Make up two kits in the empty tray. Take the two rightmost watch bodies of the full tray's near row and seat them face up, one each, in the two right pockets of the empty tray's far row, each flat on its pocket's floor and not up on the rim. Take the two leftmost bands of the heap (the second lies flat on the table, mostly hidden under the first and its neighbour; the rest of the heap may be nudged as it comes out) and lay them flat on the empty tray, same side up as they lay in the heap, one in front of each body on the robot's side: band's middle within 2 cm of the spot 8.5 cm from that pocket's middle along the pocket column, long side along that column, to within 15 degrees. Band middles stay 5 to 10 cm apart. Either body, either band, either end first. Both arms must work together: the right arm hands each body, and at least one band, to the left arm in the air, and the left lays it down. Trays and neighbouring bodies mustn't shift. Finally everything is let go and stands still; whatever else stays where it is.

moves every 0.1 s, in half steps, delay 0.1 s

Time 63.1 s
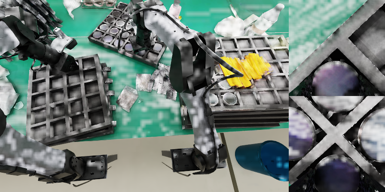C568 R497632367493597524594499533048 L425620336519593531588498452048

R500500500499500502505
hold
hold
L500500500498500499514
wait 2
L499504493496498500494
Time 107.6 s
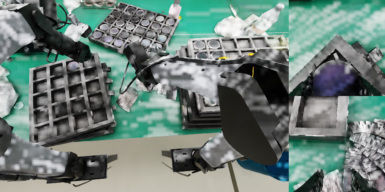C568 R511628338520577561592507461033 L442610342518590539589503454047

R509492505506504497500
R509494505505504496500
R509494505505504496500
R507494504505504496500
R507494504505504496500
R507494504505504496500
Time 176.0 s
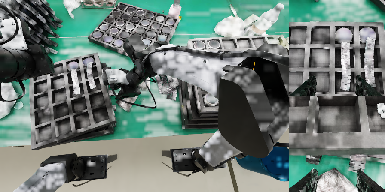C568 R474622300434572477469502595044 L428583310482580557595499532044

R499504502
R499504502
R497506501
R497504501
R499504502
R499504502
R499504502
R490508497
R480510494
R474512493
R472512492
R480510499
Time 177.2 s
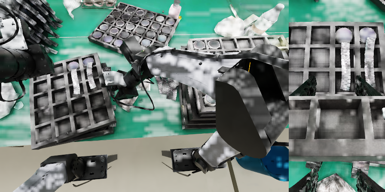C568 R471623299435572476468503595044 L428583310482580557595499532044

R485506499
R487504500502504501500
R488504496
R489504494
R489502494
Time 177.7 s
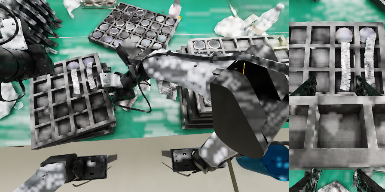C568 R469624298435572477470503595044 L428583310482580557595499532044

R487500491502504501500
R485500490
R485498490
R487492495505502503500
R489490499507502504500
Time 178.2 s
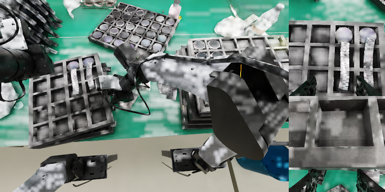C568 R468625296435573477471505596044 L428583310482580557595499532044

R491490500507502504500
R493488501507500504500
R493486501506500505500
R492484503506500505500
R493484501506500505500
R493484501506500505500
R493484501506500505500
R493484501506500505500
R493484501506498505500
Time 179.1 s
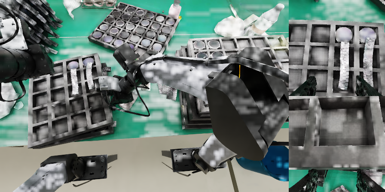C568 R468626296435573477472506596044 L428583310482580557595499532044

R493484501506498505500
R495482502507498504500
R495482502506498505500
R494482503506498505500
R495482502506498505500
R495482502506498505500
R494482503506498505500
R495482502506498505500
R494482503506498505500
R495482502506498505500
R495482502506498505500
R495484502506498505500
R495482502506498505500
R495482502506498505500
R513476509506498505500
R536468514506498505500
R551438520506498505500
R562410519504498505500
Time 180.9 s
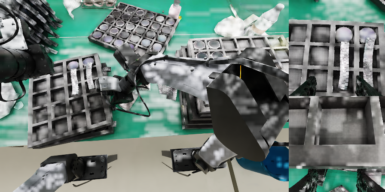C568 R470625297435573478472503596044 L428583310482580557595499532044

R568378517
R562352515502496505500
R546382504500494504500
R532428487496494503500
R521470477493494501500
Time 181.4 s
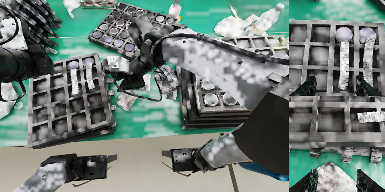C568 R479606303434573482473499596044 L428583310482580557595499532044

R515484481493496501500
R511482488496496503500
R507480490498496504500
R506480492498496504500
R506480492
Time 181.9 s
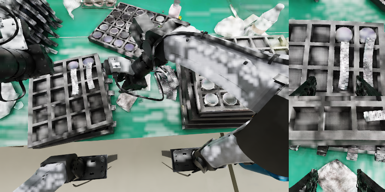C568 R480606301435573480472502596044 L428583310482580557595499532044

R505480494
R505478494
R505478494
R505478496
R505478496499498506500
R505478496499498506500
R505478496499498506500
R505478496
R505478496
R506480497
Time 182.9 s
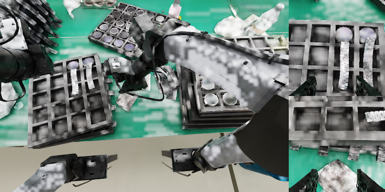C568 R480606301435573479472503596044 L428583310482580557595499532044

R505482498
R502484501
R500488500
R501490503
R501490503
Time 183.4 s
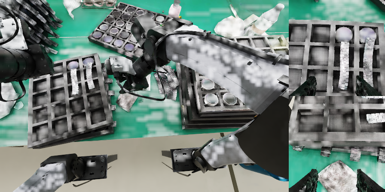C568 R480605300434572478471503596044 L428583310482580557595499532044

R501490503
R501490503
R501490503
R501490503
R501490503
R498492504
R498494504
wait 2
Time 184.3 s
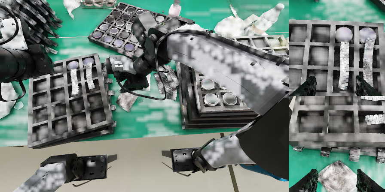C568 R481604300434572479471502596044 L428583310482580557595499532044

hold
hold
hold
hold
hold
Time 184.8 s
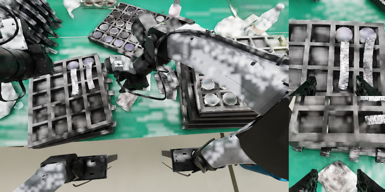C568 R480604300434572479471502596044 L428583310482580557595499532044

done
